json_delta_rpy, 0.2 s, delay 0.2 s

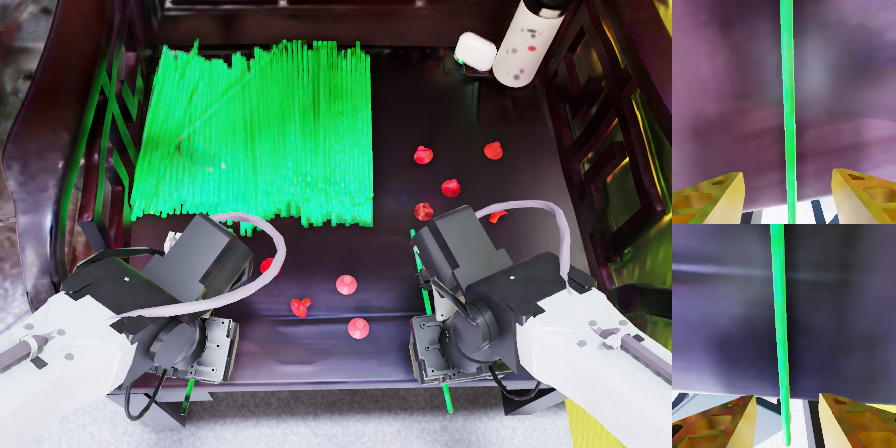R 167 -159 34, 6 1 -100, 13 -99 -1, 32. L 181 121 34, 16 -2 -99, -17 -99 -1, 42. Camera 8 7 726, 42 -6 -91, -2 -100 6

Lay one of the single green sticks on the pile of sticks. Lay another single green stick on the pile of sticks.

{"right": {"position": {"x": -1.2, "y": 4.5, "z": -10.8}, "rotation": {"roll": -0.6, "pitch": 0.4, "yaw": 1.3}, "grip": 0.32}, "left": {"position": {"x": -0.4, "y": -1.0, "z": -12.5}, "rotation": {"roll": -0.1, "pitch": -0.1, "yaw": 0.8}}}
